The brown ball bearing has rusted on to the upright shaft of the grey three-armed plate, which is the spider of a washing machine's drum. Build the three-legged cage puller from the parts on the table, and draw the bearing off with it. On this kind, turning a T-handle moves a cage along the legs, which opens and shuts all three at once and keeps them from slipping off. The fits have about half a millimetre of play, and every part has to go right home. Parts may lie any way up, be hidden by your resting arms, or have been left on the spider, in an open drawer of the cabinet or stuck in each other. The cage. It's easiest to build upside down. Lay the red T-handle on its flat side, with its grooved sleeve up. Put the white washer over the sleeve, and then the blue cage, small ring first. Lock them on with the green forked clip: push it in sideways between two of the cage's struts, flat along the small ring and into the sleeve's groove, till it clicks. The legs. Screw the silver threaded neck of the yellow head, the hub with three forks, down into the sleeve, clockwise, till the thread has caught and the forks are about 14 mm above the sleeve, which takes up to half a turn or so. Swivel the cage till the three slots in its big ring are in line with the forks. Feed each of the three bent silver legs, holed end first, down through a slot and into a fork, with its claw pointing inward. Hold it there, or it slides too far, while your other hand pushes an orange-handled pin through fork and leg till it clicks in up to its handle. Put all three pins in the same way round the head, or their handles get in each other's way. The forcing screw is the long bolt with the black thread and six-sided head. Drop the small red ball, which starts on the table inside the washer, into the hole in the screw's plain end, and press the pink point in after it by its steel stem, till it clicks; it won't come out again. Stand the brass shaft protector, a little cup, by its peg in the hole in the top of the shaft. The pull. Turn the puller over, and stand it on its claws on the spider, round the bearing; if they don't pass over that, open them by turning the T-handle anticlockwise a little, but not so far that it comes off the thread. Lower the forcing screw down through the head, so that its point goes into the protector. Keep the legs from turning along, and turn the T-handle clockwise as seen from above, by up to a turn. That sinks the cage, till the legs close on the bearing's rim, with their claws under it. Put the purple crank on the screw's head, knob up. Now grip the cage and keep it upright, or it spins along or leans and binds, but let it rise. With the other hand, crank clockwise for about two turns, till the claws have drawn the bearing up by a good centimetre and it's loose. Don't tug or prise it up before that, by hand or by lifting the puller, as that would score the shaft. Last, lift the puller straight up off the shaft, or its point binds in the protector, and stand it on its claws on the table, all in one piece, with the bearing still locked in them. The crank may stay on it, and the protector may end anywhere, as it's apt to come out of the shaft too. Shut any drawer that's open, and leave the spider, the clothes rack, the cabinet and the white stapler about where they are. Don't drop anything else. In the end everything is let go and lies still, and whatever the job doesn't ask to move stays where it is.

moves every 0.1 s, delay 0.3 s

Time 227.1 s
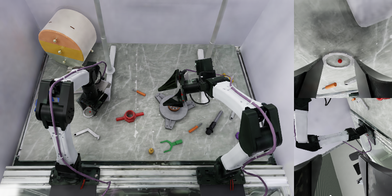C559 R522686364406535503531587462069 L440737371501600499586499450059

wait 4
L500495500
L500489500500500500490
L500475500
L500460500
L514456498501500500490
L528457496503499499490
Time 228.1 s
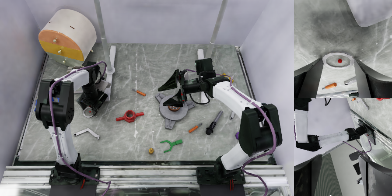C559 R522686364406535503531587462069 L440737371501600499586499450059

L539461491504499498490
L535467491503499498490
L535469493504498497490
L537470494505496497490
